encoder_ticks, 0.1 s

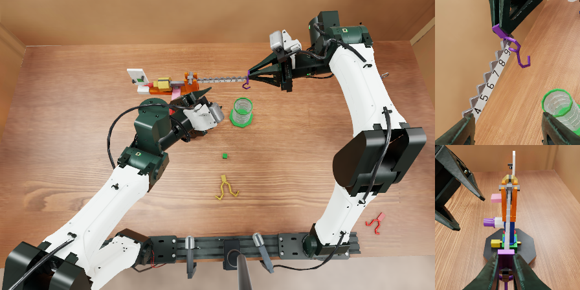R joints 4 121 115 -73 -73 -78, 420 -69 276, 1 96 -29, 100 -2 -2, 11. L joints -23 76 42 19 23 43, 362 36 251, 69 -69 -23, -66 -47 -58, 51. Camera 61 25 785, 32 0 -95, -2 -100 -1
2090,3427,3353,1214,1216,1163,11,1790,2914,2526,2268,2308,2534,51

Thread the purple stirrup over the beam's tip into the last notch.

2089,3426,3355,1230,1216,1175,0,1790,2914,2526,2268,2308,2534,51
